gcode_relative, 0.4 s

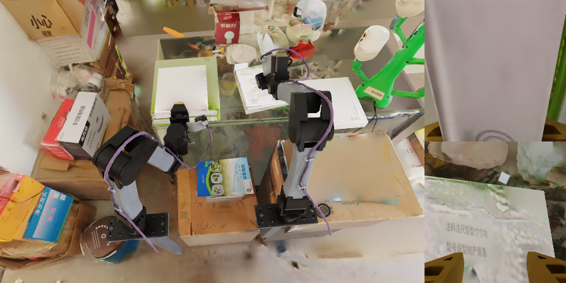R 550 -274 105, 81 1 -59, 16 -97 21, 43. L 392 83 144, 100 -5 -3, -3 2 -100, 31. Camera -168 -7 896, 47 -2 -88, -8 -100 -2

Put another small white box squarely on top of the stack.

T1 G91 G1 X44.4 Y4.3 Z-14.5 A4.5 B2.2 C-1.7 S43.8
T2 G91 G1 X0.0 Y0.3 Z0.4 A0.0 B-0.1 C0.1 S0.0
